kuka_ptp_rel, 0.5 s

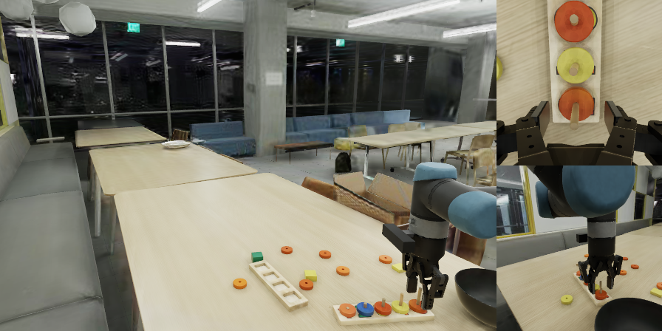R joints -222 -86 134 -138 -90 -90, 384 -161 48, 1 0 -100, 75 -66 0, 52. Camera 188 569 509, 70 -68 -23, -70 -71 -1

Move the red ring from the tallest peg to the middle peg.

PTP_REL {A1 -0.05, A2 0.51, A3 0.23, A4 -0.74, A5 0.00, A6 -0.05}
